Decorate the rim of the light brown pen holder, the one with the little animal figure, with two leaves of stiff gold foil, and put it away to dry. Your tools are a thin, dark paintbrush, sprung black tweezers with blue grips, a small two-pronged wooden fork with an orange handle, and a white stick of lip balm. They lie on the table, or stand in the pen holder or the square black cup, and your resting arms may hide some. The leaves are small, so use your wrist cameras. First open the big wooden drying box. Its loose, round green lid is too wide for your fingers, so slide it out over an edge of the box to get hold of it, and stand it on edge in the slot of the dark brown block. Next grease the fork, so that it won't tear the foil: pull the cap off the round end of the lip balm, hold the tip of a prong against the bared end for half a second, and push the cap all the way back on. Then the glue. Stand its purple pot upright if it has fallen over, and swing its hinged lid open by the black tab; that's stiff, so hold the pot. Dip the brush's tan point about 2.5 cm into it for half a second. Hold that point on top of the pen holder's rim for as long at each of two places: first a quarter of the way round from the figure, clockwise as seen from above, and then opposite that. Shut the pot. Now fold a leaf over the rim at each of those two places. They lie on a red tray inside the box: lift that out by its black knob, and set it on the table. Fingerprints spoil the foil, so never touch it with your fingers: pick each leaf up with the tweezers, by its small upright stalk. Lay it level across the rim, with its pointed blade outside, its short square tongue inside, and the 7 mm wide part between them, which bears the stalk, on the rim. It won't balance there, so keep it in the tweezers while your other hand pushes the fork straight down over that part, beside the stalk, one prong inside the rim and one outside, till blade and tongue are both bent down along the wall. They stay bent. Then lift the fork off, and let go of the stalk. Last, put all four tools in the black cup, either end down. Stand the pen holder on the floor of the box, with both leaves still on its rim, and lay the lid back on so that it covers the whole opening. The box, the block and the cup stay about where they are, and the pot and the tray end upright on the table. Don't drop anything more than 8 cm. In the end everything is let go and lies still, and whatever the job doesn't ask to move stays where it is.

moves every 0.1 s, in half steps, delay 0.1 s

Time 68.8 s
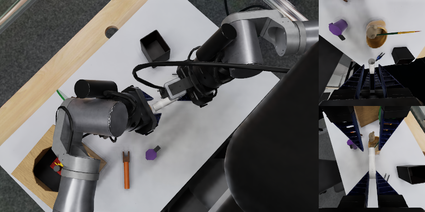C580 R512717294456586477454500589020e605644311 L498713287538591519454500589046e463644208

R492496512489524496490 L488470495
R484494524476548491490 L497490500
R481492530471556491490
R482492531471556491490
R484492533471554491490
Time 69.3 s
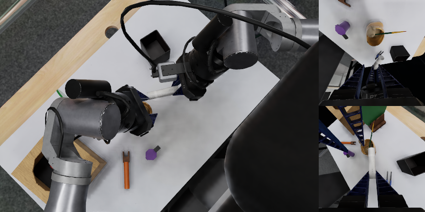C580 R509716298454586477480515597020e604645309 L496708286537591520454500589046e460642207

R482492531471554491490
R482492531470554489490
R479490531468554491490
R479490534469554492490
R481490533469554492490
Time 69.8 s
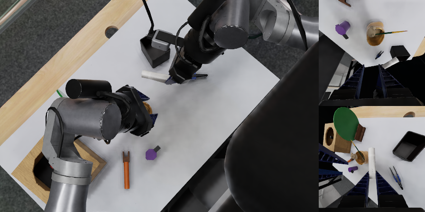C580 R505714306450584477535543583020e599649306 L496708286537591519454500589046e460642207

R481492533468554491490
R479490531468552491490
R479490531468552491490
R481490533467552492490
R481490533467552492490
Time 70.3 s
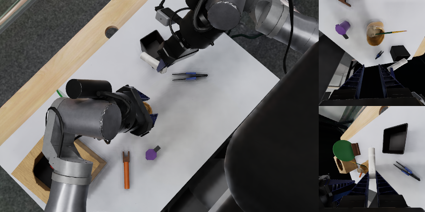C580 R500713313447582478569556546020e594651304 L496708286537591519454500589046e460642207

R481490533467552492490
R481490530465552493490
R482490531464552492490
R481490530464552492490
R479490531465550493490
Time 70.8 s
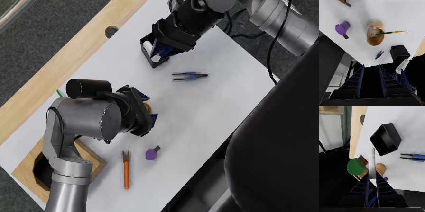C580 R496711321444580479583555489020e588653303 L496708286537591519454500589046e460642207

R482492531464550492490
R481490533464550492490
R479490531464550492490
R482490531462550493490
R482490531462550493490
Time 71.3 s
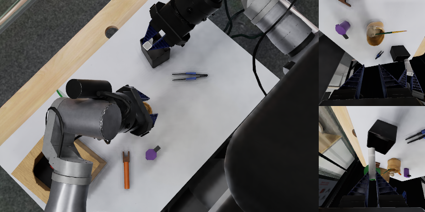C580 R491709329440577479566533432020e581654302 L496708286537591519454500589046e460642207

R482492531462548493490
R481490530462548493490e489494515
R482490531461548492490e493492517
R490496519479526494490
R495496507496506501490
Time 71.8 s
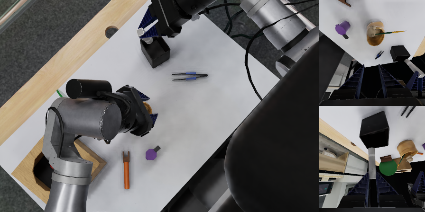C580 R487707336437575479532501405020e578653304 L496708286537591519454500589046e460642207

R498498504
R498498504
hold
R497496503
R497496503
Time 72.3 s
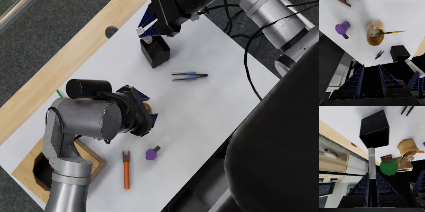C580 R487707337437575480531500405020e577653304 L496708286537591519454500589046e460642207

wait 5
R503508500
R507518499
R516536500
R520546501
R520550501
R517546501e509496511
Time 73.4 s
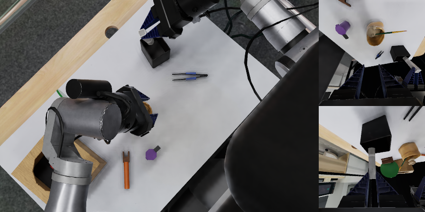C580 R488712337436574480531501405020e578653304 L496708286537591519454500589046e460642207

R511532501e511494512
R514532498
R510528496
R510524499
R507520499
